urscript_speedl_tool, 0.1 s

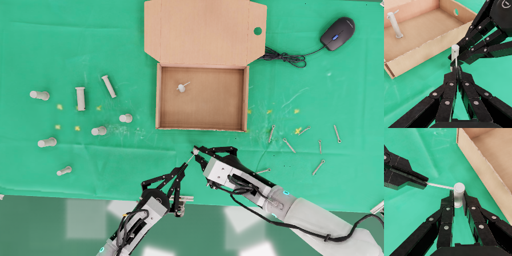R 0 841 -97, -66 68 33, 45 0 89, 13. L -35 811 -136, 58 45 68, 76 0 -65, 2. Camera 871, -1 100 -4, 100 1 0

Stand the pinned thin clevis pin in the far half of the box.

speedl(in_tool([0.000, 0.000, 0.000, 0.00, 0.00, 0.00]), a=5) # right
rq_move(255) # right
speedl(in_tool([0.010, -0.005, 0.017, 0.00, 0.00, 0.00]), a=5) # left
rq_move(255) # left
